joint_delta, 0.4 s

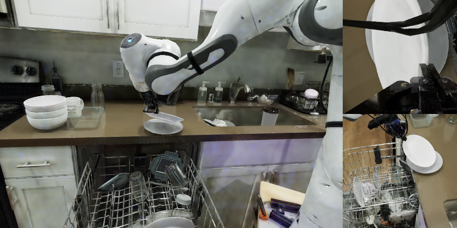R joints -10 11 11 -109 -43 116 16, 614 -125 137, 7 -58 -81, -9 80 -59, 4. Camera 230 548 407, 39 -85 -34, -90 -44 6

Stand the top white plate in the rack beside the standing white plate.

R505326514416742453264496
